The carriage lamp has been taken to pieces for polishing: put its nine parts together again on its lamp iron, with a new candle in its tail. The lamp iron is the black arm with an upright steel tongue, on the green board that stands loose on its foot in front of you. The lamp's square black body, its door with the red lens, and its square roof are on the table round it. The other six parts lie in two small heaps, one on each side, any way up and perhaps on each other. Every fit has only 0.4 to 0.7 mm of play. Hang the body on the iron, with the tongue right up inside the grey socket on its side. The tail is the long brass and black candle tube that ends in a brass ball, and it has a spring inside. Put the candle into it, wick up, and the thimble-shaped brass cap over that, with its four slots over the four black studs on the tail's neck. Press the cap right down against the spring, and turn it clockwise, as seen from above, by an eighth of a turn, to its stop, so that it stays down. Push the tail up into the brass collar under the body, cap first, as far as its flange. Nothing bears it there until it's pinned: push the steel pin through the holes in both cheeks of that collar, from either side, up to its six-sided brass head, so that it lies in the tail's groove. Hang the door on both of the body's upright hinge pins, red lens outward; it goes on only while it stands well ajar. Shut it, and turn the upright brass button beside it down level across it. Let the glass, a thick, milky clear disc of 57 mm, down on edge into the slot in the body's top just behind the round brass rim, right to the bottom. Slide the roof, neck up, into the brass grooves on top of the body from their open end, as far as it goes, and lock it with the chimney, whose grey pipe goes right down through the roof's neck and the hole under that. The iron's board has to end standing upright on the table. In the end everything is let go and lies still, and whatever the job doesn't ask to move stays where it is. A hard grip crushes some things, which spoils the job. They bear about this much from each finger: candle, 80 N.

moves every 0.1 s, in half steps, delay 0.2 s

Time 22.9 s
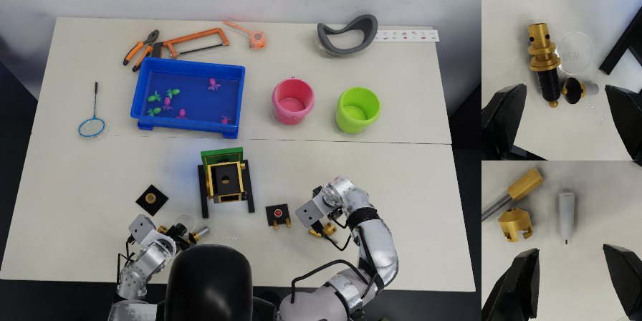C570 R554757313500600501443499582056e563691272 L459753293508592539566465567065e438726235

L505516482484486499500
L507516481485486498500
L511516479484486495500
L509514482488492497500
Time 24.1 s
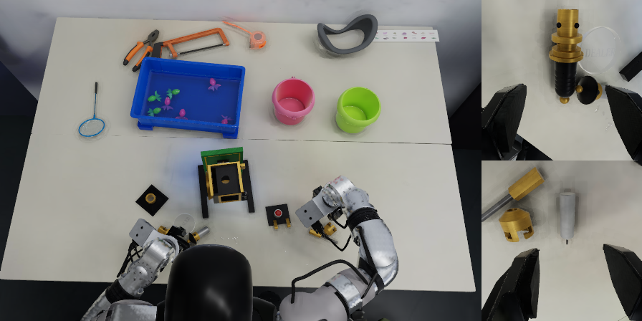C570 R554758313500600501443500582056e563691272 L459757290503596527556476580065e428722241

hold
R502520501499502502475 L503518507501498498474
R503540502497502501475 L503538514503498499474
R505548503498502499486 L500550514500498500485
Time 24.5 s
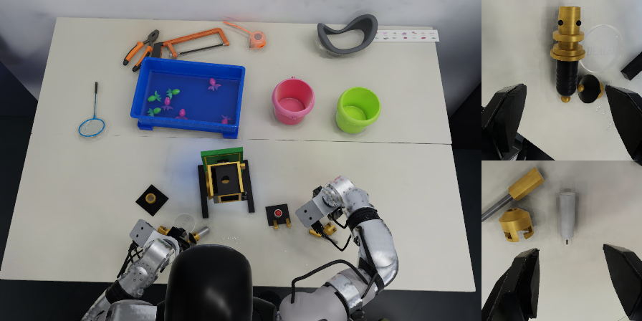C570 R554758313500600501443499582050e562692272 L459757290504596527556476580059e428722241

R506546502 L499548513
R504536500 L498538511
R503526499 L498528511
R503514499 L498516506
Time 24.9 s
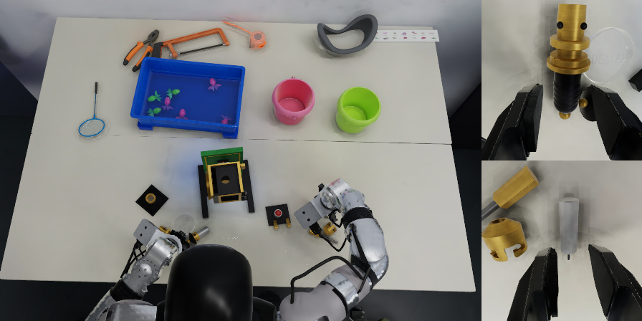C570 R554766313500600500444500583031e560696274 L460764292505596527554475580039e429723241

R501506498 L500506504e509506496
Le509506496
R497502501 L495500504
R498502499499500502469 L493500503501500503460
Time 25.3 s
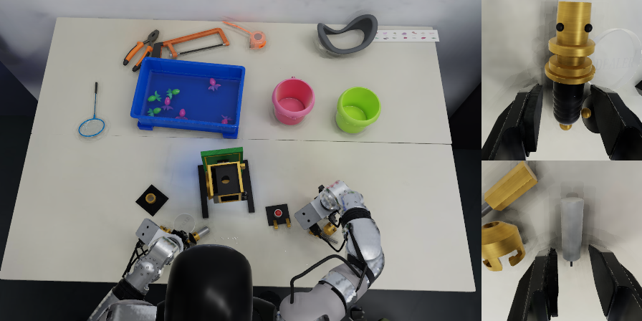C570 R555768313500600500444500583031e558698275 L460767292505596527555475580039e430724241

R498502499500500500469 L496502500501500503460
R497502501500500500483 L497500501501500503476
R498502499500500500487 L497500501500500500476
R499500497498500499487 L498500499500500500476
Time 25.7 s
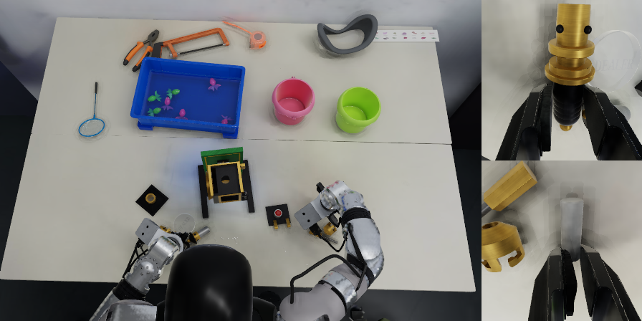C570 R555768313500600500444500583014e558698275 L460767293504596527555475580024e431724241

R498500499500500500487
R500486500 L496490500
R500470500 L491478499
R498458499 L494458498
